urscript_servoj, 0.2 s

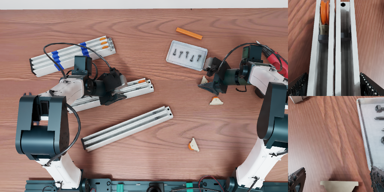R joints -8 117 68 -28 -52 -73, 402 -183 50, 26 75 -60, 94 -33 -1, 71. L joints -2 110 57 -21 44 67, 357 130 39, 19 -69 -70, -97 -26 0, 48. Camera 21 10 900, 34 4 -94, 1 -100 -4
servoj([-0.1406, 2.0416, 1.1856, -0.4853, -0.9073, -1.2732]) # right
rq_move(67) # right
servoj([-0.0420, 1.9182, 0.9908, -0.3629, 0.7697, 1.1693]) # left
rq_move(128) # left

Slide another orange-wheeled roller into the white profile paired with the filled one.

servoj([-0.1567, 2.0376, 1.1555, -0.4699, -0.8866, -1.2643]) # right
rq_move(65) # right
rq_move(131) # left
